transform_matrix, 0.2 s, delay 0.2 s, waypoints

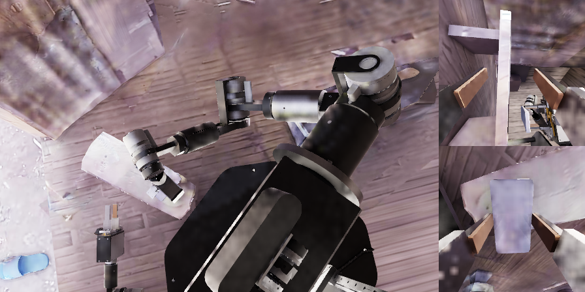R 323 -4 216, 5 2 -100, 99 -9 5, 52. L 437 165 134, 61 -78 13, -4 14 99, 62. Camera 90 16 1359, 14 -20 -97, -80 -59 0
right matrix: 0.093 0.994 0.049 0.323 0.995 -0.094 0.016 -0.004 0.020 0.048 -0.999 0.216; gripper: 0.052
left matrix: 0.793 -0.038 0.608 0.437 0.607 0.139 -0.783 0.165 -0.055 0.990 0.133 0.134; gripper: 0.062

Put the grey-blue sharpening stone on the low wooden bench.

right matrix: 0.091 0.995 0.050 0.323 0.996 -0.092 0.013 0.006 0.017 0.048 -0.999 0.181; gripper: 0.010
left matrix: 0.789 -0.039 0.614 0.437 0.613 0.136 -0.779 0.165 -0.053 0.990 0.132 0.133; gripper: 0.063
